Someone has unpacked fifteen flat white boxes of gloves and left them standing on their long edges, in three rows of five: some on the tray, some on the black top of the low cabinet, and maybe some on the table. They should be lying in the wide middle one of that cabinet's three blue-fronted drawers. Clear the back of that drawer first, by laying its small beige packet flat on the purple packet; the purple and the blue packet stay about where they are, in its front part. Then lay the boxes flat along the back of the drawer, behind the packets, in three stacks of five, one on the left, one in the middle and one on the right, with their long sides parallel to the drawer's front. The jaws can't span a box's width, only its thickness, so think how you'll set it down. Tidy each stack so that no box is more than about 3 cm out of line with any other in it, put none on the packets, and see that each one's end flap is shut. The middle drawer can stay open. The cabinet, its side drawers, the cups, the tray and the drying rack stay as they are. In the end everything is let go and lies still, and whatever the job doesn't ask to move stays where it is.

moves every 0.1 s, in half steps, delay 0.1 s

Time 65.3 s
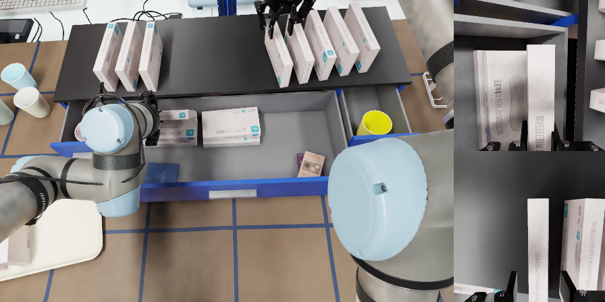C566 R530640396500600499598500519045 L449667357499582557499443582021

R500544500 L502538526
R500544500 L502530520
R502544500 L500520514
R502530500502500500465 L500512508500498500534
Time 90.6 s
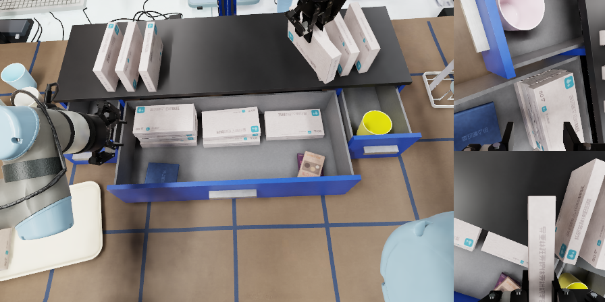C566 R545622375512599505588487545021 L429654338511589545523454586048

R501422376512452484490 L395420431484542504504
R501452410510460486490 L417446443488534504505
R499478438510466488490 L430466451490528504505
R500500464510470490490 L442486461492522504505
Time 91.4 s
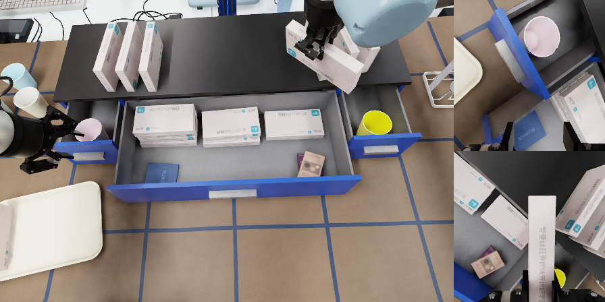C566 R545614358519597518569474568021 L410645326518593532546463581050

R500530498508478494490 L460514474494514504500
R500530500508478494490 L460514474496514504500
R500530500508478494490 L462514474496514504500
R500530500508478494490 L462516474496514504500
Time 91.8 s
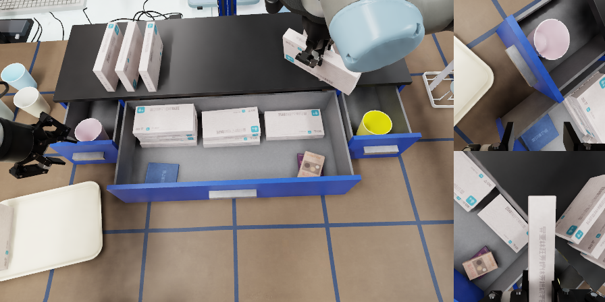C566 R545618357519596522562471573021 L405647323519594529551466579050

R500530500508478494490 L462518474494514504500
R498530500508478494490 L462518472494514502500
R498532500508478494490 L460518472494514502500
R498530500508478494490 L462518474494514502500
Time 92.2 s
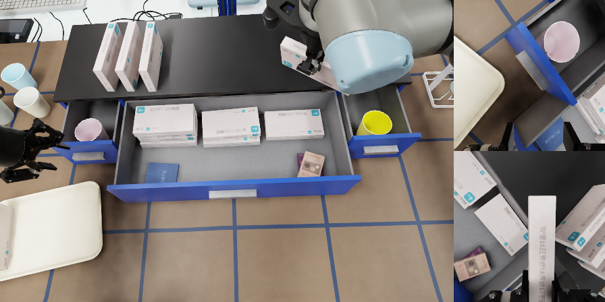C566 R545622357519594527554467577021 L401649320519595526556468576050

R498530500508478496490 L462518474494514504500
R500530500510478496490 L462518474494514504500
R500530500510478496490 L460516474496516504500
R500532500510478496490 L460516472496516504500
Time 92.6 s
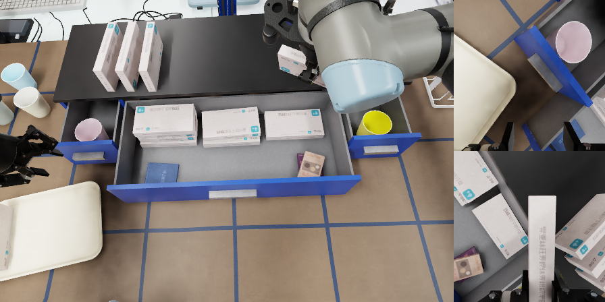C566 R545626358519593532546463581021 L396651317519596522561471574050

R500530500510478496490 L460516474496514504500
R500530500510478496490 L462518472496514504500
R500530500510478496490 L462518472494514504500
R500530500510478496490 L462520472494514504500
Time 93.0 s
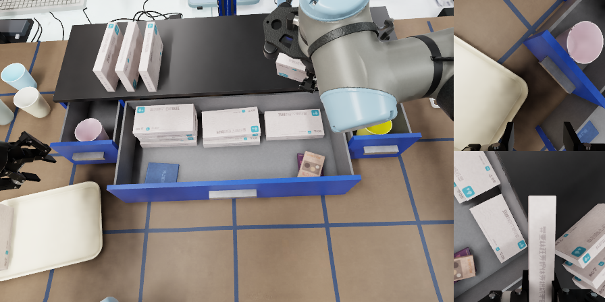C566 R545630358517591537537459583021 L391653315518596520566473570050

R500532500510478496490 L462520472494514504500
R500530500508478498490 L462518474494514504500
R500530500508478498490 L462518474496514504500
R500530500510478498490 L462518472496514504500
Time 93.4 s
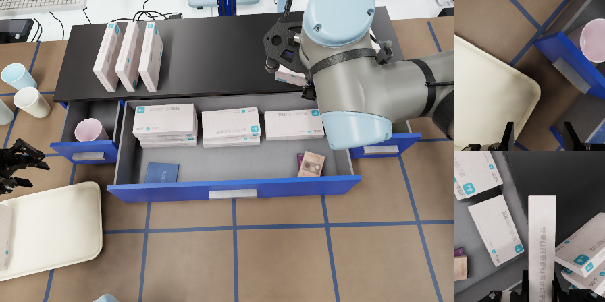C566 R545634358515590542529456585021 L386655312517597517571476567050

R498530500510478498490 L462518472496514504500
R498530500510478498490 L462518472496516504500
R498530500510478498490 L462518472496514504500
R500530500510478498490 L462518474496514504500
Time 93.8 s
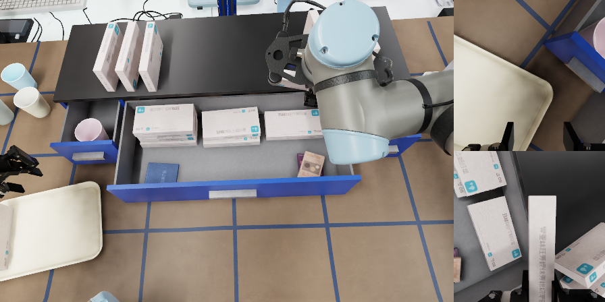C566 R545638358511588546521452585021 L381657309516598514575479563050

R500530500510478498490 L462518472496514504500
R500530500510478498490 L462518472496514504500
R500530500510478500490 L462520472494516504500
R500530500510478500490 L464518474494514504500
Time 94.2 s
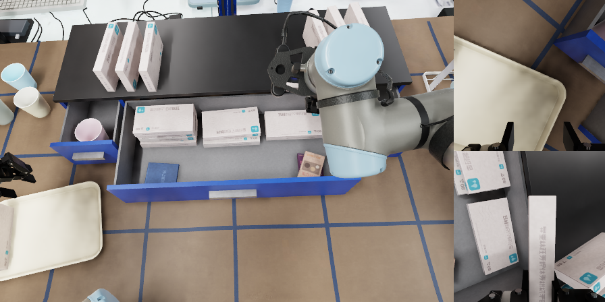C566 R544642358508586550512449585021 L377659306515598512579481558050

R498530500510480500490 L462518474496514504500
R498530500508482500490 L462518474496514504500
R498530500508482500490 L462518472496514504500
R500532500508484500490 L462518472496516506500
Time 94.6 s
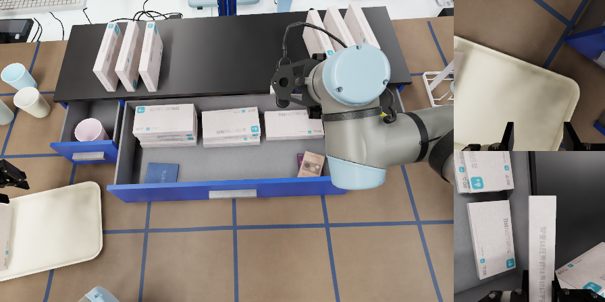C566 R544645358503584554505446584021 L372661303514599509583484554050

R500532500506484500490 L462518474496514506500
R500534500506488500490 L462518474496514506500
R500534500504492500490 L462518474496514504500
R500534500 L462518474498514504500
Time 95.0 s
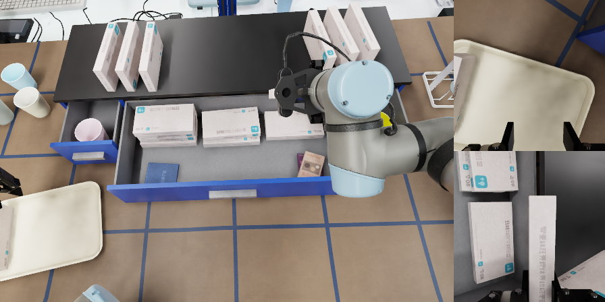C566 R544649358500582557500443582021 L367663300512599507586487549050

R500534500 L462518472498514504500
R500534500 L460518472498516506500
R500534500 L460518472496516506500
R500534500 L460520472496516506500
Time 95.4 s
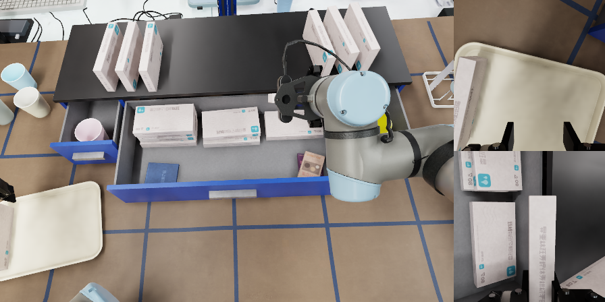C566 R544653358499582557498443582021 L362665298510599505589489544050

R500532500 L464518474496514504500
R500532500 L464518474498514504500
R500532500 L464518474498514504500
R500534500 L462518474498514506500
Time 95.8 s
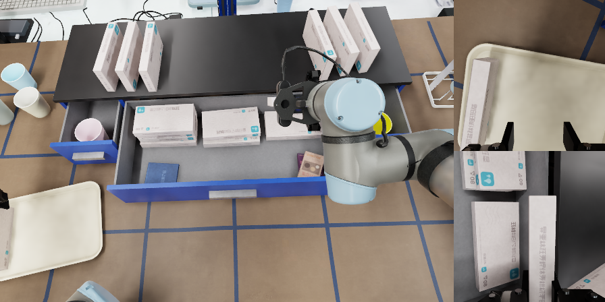C566 R544657358499582557498443582021 L358667295508600503592492538050

R500534500 L462518474498514506500
R500534500 L462518474498514506500
R500532498 L462518474498514506500
R500530498 L464516476498514504500
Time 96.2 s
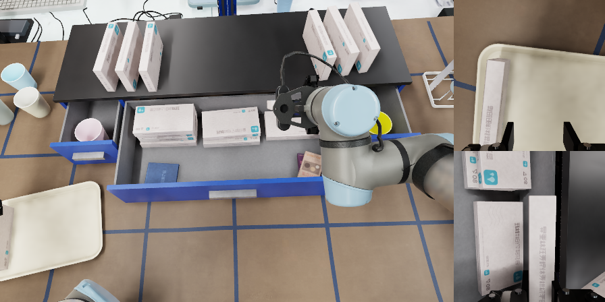C566 R544661358499582557498443582021 L353669292505600502594494533050

R500528498 L468516476498512504500
R500526500 L472514480498510504500
R500524500 L476512480498508504500
R500522500 L478512482498508502500
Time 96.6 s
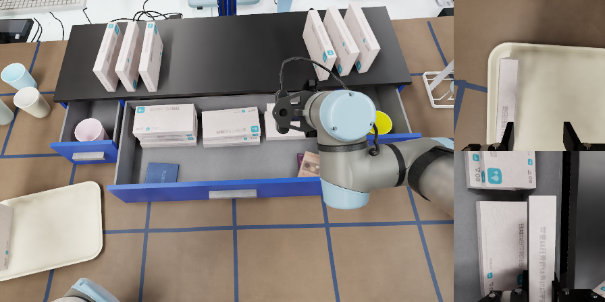C566 R544664358499582557498443582021 L349671289503600501596497528050

R500520500 L480510484498506502500
R500518500 L480510486500506502500
R500516500 L482510486
R500514500 L484508488
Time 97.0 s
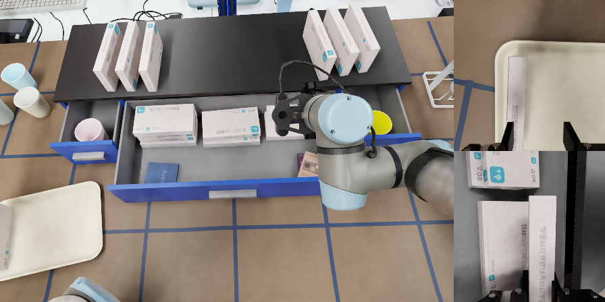C566 R544667358499582557498443582021 L346672288502600500597498525050

R500512500 L486508488500504502500
R500512500 L488508488
R500510498 L490506490
R500510498 L490506490
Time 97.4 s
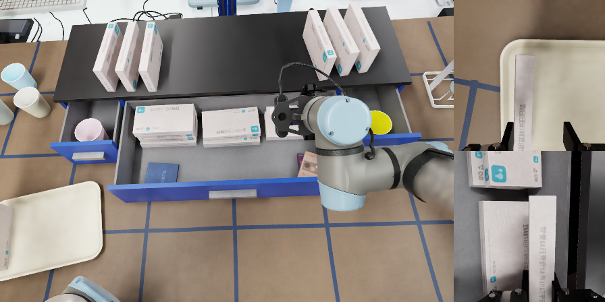C566 R544668358499582557498443582021 L344673287501600501597499524050

R500510498 L492506492498504500500
R500508500 L492506492
R500508500 L494504492
R500506500 L494504494
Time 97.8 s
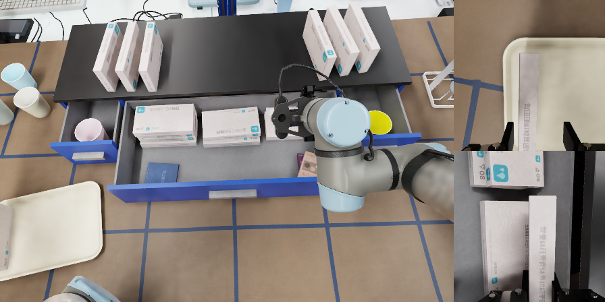C566 R544669358499582557498443582021 L343673286501600500597499522050

R500506500 L494502494
R500506500 L494502494
R500506500 L494502494
R500506500 L494502494500502502500
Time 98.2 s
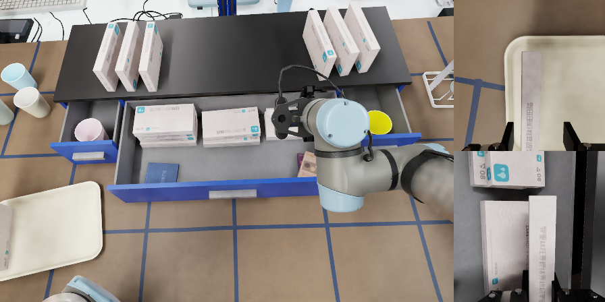C566 R544670358499582557498443582021 L342674285501600500598499522050

R500506500 L494502494
R500506500 L494504494
R500506500 L494504494
R500506498 L494504494
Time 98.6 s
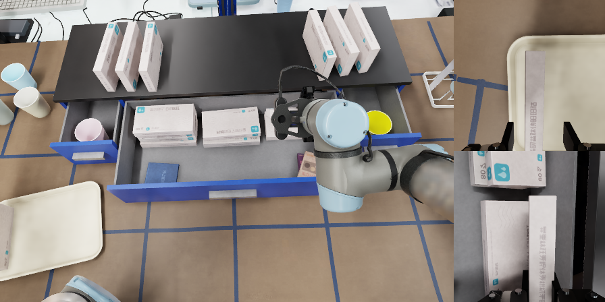C566 R544670358499582557498443582021 L341674285500600500598500521050

R500506498 L496504494
R500504498 L498502496
L500502496
hold
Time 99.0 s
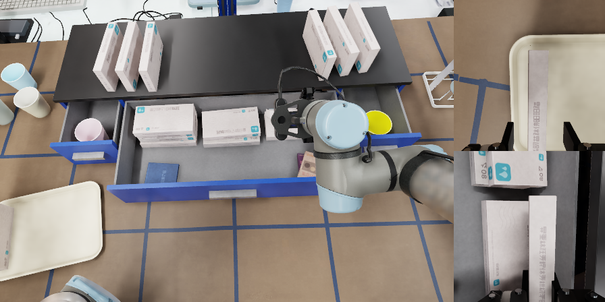C566 R544671358499582557498443582021 L340674284500600500598500521050

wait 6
R500510508 L500512500
R500520514 L500524500500502500500
R500528520 L500536502
R500534524 L500544502
R500536526 L500548502
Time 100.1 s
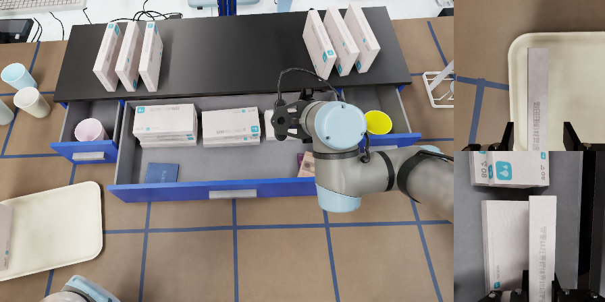C566 R544673359499582557498443582021 L340677284500600500598500520050

R500538526 L500548500
R500528520 L500548500500502500500
R500520516 L500550500
R500510510500500500534 L500536500500502500460
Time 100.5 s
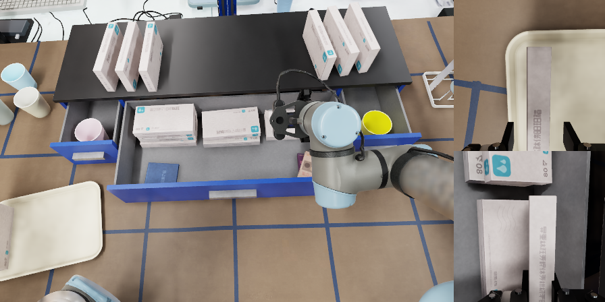C566 R544678361499582557498443582021 L340682284500600500598500520050

R500504506500500500534 L500522500500502500460
R500500504500500500534 L500510502500502500460
R500500502500500500534 L500502502
R500512500500500500527 L500498502500500500472
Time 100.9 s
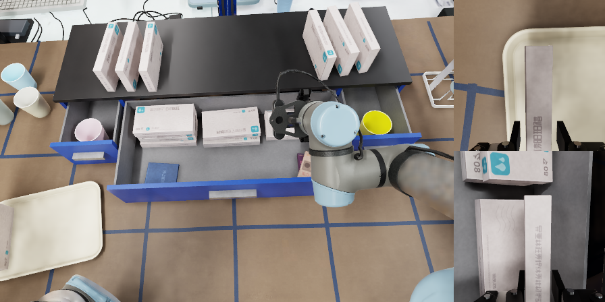C566 R544679362499582557498443582036 L341685284500600500598500519030

R500524500500500500511 L500498502500500500488
R500534500 L500496502500500500488
R500540498 L500496502500500500488
R500544496 L498486502
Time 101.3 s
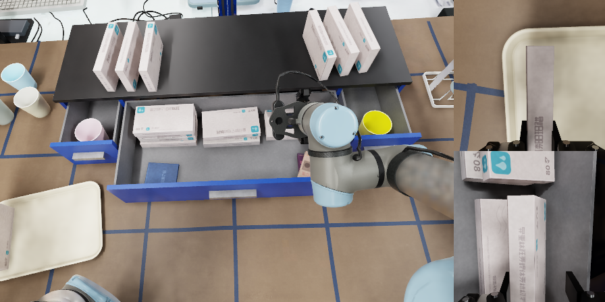C566 R544681363499582557498443582055 L341685284500600500598500519022

R500546496 L498478502
R500536484 L498470502
R500524472 L498466502
R502514462 L498462502
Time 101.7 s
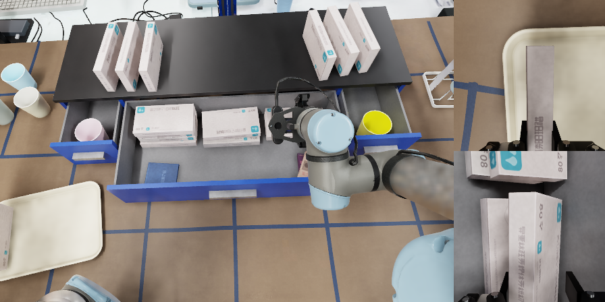C566 R544686362499582557498443582055 L341683284500600499598500519022

R502506454 L498462502
R500502464 L498470502
R500498474 L498470502
R500498484 L498468502
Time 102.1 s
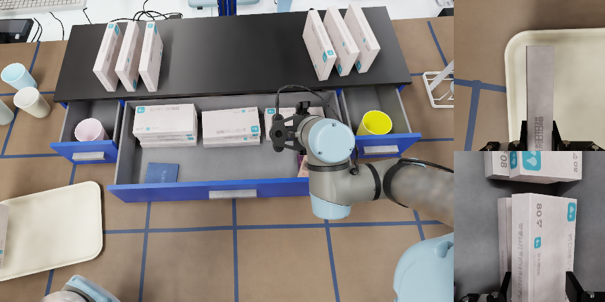C566 R545687358499582557498443582055 L341679284500600500598500519022

R500458462 L532450526502488496490
R501418438 L568430547504476490490
R501372440494516500491 L603412571506464486490
R502340452486532500491 L625402585506456482490
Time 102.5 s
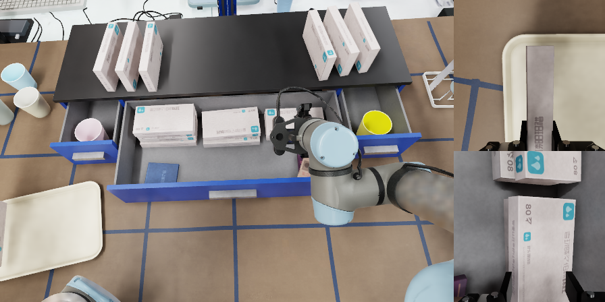C566 R545683354499582557499443582055 L344674286502600500597498523022

R502368468486530500491 L603422569506464486490
R502354482484540502490 L607418571506462484490
R502344488482546502500 L613416575508460484490
R512348532478554504500 L625406583510456482490
